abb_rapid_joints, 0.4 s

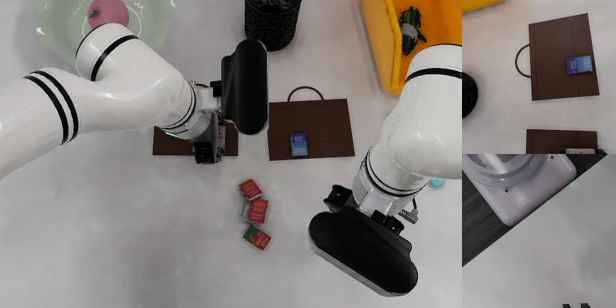R joints 54 88 -145 -90 -112 -74 104, 281 -155 76, 0 0 -100, 59 81 0, 15. L joints -71 -113 143 36 106 46 -131, 428 8 28, 22 -22 -95, -97 4 -23, 31. Camera 99 0 785, 37 -1 -93, -3 -100 0
T_ROB_R: MoveAbsJ [54.4,87.5,-145.3,-89.8,-112.3,-74.4,103.8], vmax, fine, tool0;
T_ROB_R: g_MoveTo 15.3;
T_ROB_L: MoveAbsJ [-70.8,-113.0,143.2,36.2,105.5,46.4,-131.4], vmax, fine, tool0;
T_ROB_L: g_MoveTo 30.7;

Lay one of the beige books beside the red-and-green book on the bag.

T_ROB_R: g_MoveTo 13.8;
T_ROB_L: MoveAbsJ [-71.1,-114.4,142.6,33.6,104.8,45.8,-129.4], vmax, fine, tool0;
T_ROB_L: g_MoveTo 23.7;
